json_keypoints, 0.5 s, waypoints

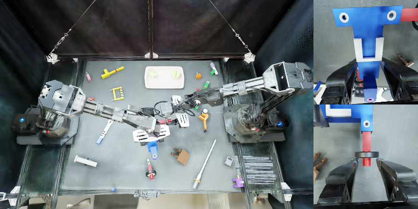R 3 -87 88, -9 46 -88, 98 19 0, 33. L -101 0 83, 0 0 -100, 18 -98 0, 44. Camera -319 -5 974, 41 -2 -91, -2 -100 2
{"right": {"points": [14.3, -142.1, 193.9, -22.7, -91.8, 88.0, 29.2, -81.5, 88.0]}, "left": {"points": [-101.3, 0.4, 202.7, -95.3, -31.5, 82.9, -106.9, 31.3, 82.6]}}

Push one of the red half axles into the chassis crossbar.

{"right": {"points": [15.5, -148.2, 203.1, -21.6, -98.4, 97.0, 30.7, -88.2, 96.9]}, "left": {"points": [-99.6, 1.4, 202.8, -98.3, -8.2, 82.8, -101.1, 11.6, 82.8]}}
